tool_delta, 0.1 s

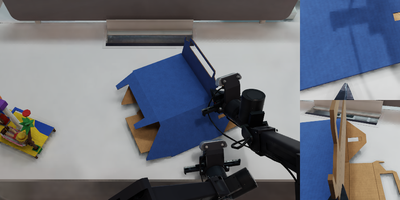R 199 750 504, -40 39 83, 91 7 40, 2. L 173 852 348, -13 41 90, 99 -1 14, 0. Camera 867, -1 85 53, 100 1 0

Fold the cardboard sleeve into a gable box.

R500500500500500500498 L506498498502502500500
